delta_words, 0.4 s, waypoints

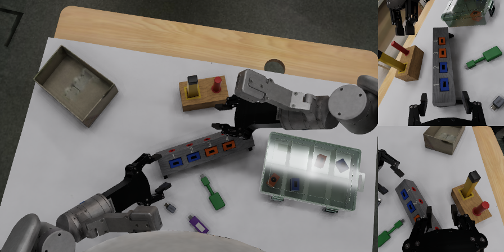R 66 812 227, -79 60 13, 17 1 98, 33. L -63 872 123, 69 49 53, 28 50 -82, 59. Camera 944, 0 97 25, 100 0 0

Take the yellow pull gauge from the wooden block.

R left 32 up 6 away 86 tipaway 1 ccw 19 tipright 1 open 1 L right 0 tipaway 0 open 1
